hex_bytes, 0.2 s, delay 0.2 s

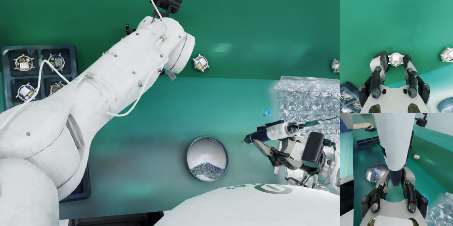R 457 770 122, -88 18 43, 44 0 90, 29. L 215 853 354, 13 91 39, 95 0 -32, 41. Camera 865, 29 94 20, 95 -30 0

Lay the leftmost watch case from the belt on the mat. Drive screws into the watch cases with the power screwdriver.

87075F8527DB8407F0FFF6EB82B71884B801742FFF
